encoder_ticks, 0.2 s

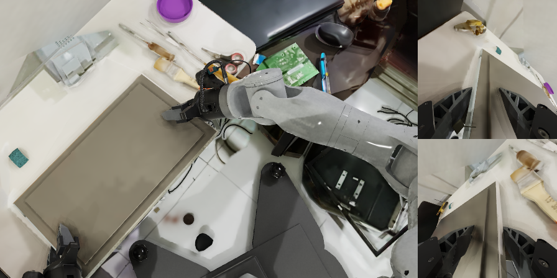R joints -60 -51 40 -89 96 33 -10, 487 -26 151, 43 68 -60, 24 -72 -65, 52. L joints 126 -91 -116 -124 -55 39 6, 338 321 151, 83 -1 -55, 38 -70 60, 48. Camera 163 42 1068, 24 -12 -96, -44 -90 0
1365,1467,2502,1033,3140,2423,1929,52,3477,1008,727,637,1428,2492,2116,48

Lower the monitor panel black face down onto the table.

1363,1461,2498,1024,3142,2426,1934,38,3475,1008,737,635,1422,2497,2108,40
